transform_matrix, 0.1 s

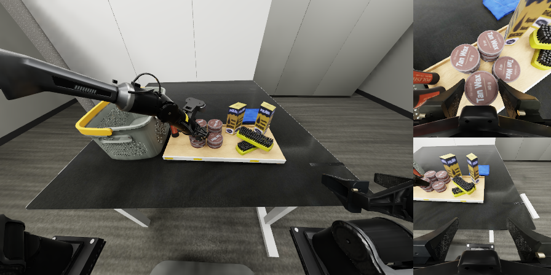R 90 -338 202, 78 -2 -63, -2 -100 1, 106. L 372 2 98, 46 -35 -82, -61 -80 0, 71. Camera -22 -24 439, 73 -2 -68, -4 -100 -1
right matrix: 0.629 -0.023 0.777 0.090 -0.007 -1.000 -0.024 -0.338 0.777 0.009 -0.629 0.202; gripper: 0.106
left matrix: 0.652 -0.605 0.457 0.372 -0.494 -0.796 -0.349 0.002 0.575 0.002 -0.818 0.098; gripper: 0.071

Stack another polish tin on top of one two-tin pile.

right matrix: 0.629 -0.023 0.777 0.090 -0.007 -1.000 -0.024 -0.338 0.777 0.010 -0.629 0.202
left matrix: 0.643 -0.607 0.467 0.374 -0.487 -0.795 -0.362 -0.001 0.591 0.006 -0.807 0.101; gripper: 0.031
